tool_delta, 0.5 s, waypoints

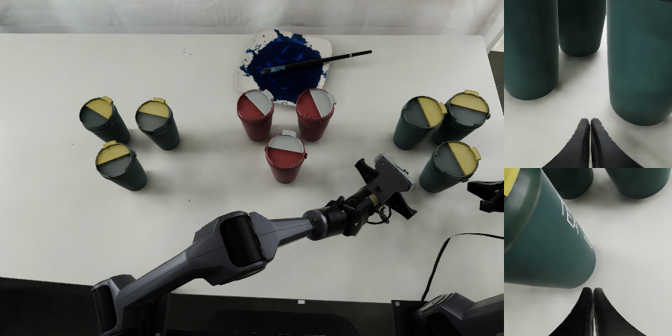R 427 784 267, -52 68 53, 86 37 36, 0. L 282 806 307, 73 40 55, 60 1 -80, 0. Camera 843, -8 92 39, 100 8 0

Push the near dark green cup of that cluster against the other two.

R478476514500494497500 L496559500484497507500
